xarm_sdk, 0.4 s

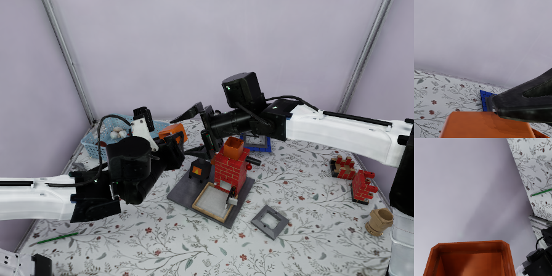R 283 88 294, 8 92 -38, -38 -32 -87, 84. L 276 112 294, 95 -30 -9, -24 -88 41, 48. Camera -184 17 678, 77 1 -64, 1 -100 -1
right.set_servo_cartesian([283.0, 88.2, 293.6, -113.6, 18.8, -12.8])
right.set_gripper_position(765)
left.set_servo_cartesian([276.0, 112.0, 294.4, 101.8, -65.1, 62.0])
left.set_gripper_position(435)

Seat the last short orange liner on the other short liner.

right.set_servo_cartesian([285.0, 101.6, 294.4, -112.2, 18.0, -11.8])
right.set_gripper_position(777)
left.set_servo_cartesian([276.0, 112.1, 294.2, 101.9, -65.2, 61.9])
left.set_gripper_position(315)
